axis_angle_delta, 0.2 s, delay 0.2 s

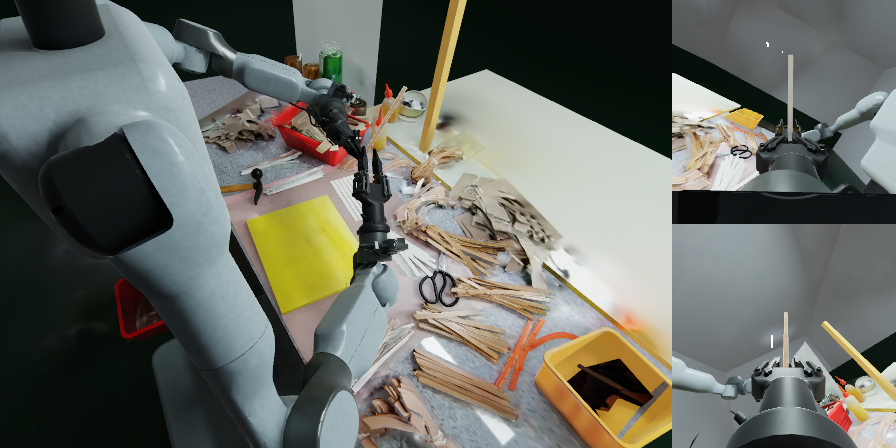R 443 -4 317, 40 74 53, 87 -14 -47, 33. L 430 14 294, -18 -98 -3, -87 14 47, 11. Camera 36 -522 791, 35 57 -74, 85 -52 0

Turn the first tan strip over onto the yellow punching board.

right position: 0.1 0.3 0.2; gripper: 0.3
left position: 0.1 0.0 0.1; rotation: 0.13 -0.92 0.36 0.3; gripper: 0.0
